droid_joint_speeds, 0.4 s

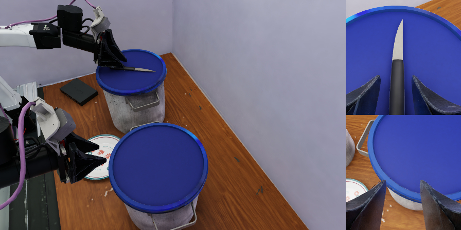R joints 36 53 65 -29 24 7, 278 -181 333, 95 18 -27, 19 -98 0, 40. L joints -8 81 72 -8 21 7, 433 193 289, 84 -48 -26, -49 -87 1, 35. Camera 319 -508 786, 26 60 -75, 92 -40 0

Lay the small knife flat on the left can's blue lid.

[0.00, 0.00, 0.00, 0.00, 0.00, 0.00, 0.54, 0.16, -0.31, -0.05, -0.28, 0.18, 0.06, 0.58]
